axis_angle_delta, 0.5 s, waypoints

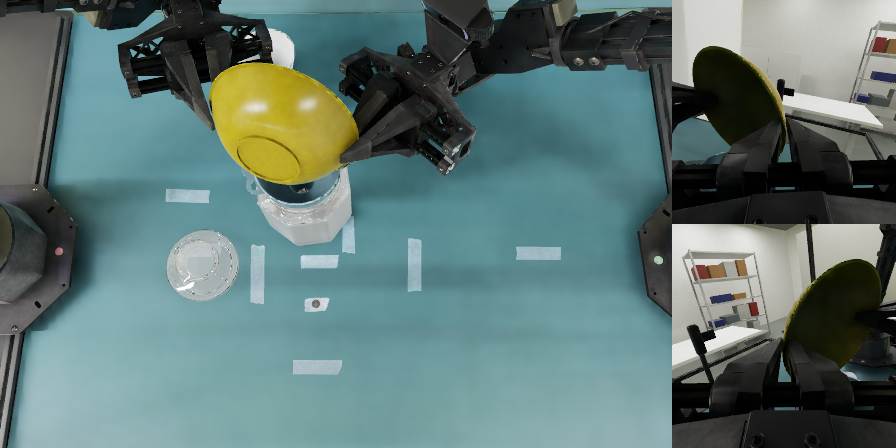R 53 2 256, -67 71 21, 70 70 -14, 2. L 90 131 261, -92 -32 21, -29 94 16, 2. Camera -168 -15 779, 28 5 -96, 2 -100 -4

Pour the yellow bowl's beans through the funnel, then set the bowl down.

right position: -4.7 0.4 0.4; rotation: -0.22 -0.98 -0.01 19.8; gripper: 0.0
left position: -5.1 0.1 0.7; rotation: -0.26 -0.97 0.01 19.9; gripper: 0.0
